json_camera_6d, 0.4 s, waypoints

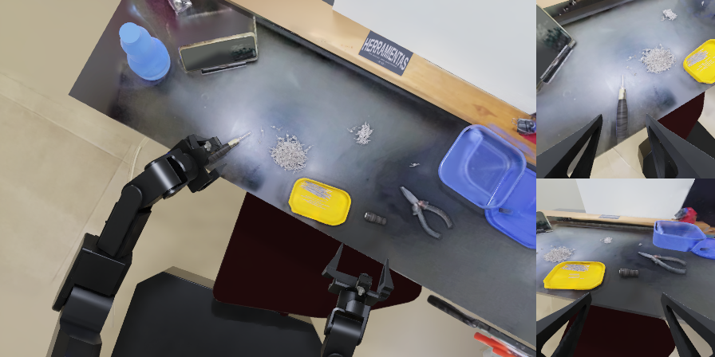R 206 170 1406, 30 -85 43, 95 32 -3, 99. L -118 -53 1414, 54 -31 78, 55 83 -5, 60. Camera 1474, 0 -6 -100
{"right": {"position": [0.206, 0.170, 1.406], "rotation": [0.114, -0.416, -0.902, 0.948, 0.318, -0.027], "gripper": 0.099}, "left": {"position": [-0.118, -0.053, 1.414], "rotation": [0.633, -0.460, -0.622, 0.554, 0.831, -0.050], "gripper": 0.060}}

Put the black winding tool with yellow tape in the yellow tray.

{"right": {"position": [0.206, 0.170, 1.406], "rotation": [0.114, -0.416, -0.902, 0.948, 0.318, -0.027], "gripper": 0.099}, "left": {"position": [-0.114, -0.057, 1.453], "rotation": [0.640, -0.455, -0.619, 0.544, 0.837, -0.054], "gripper": 0.060}}
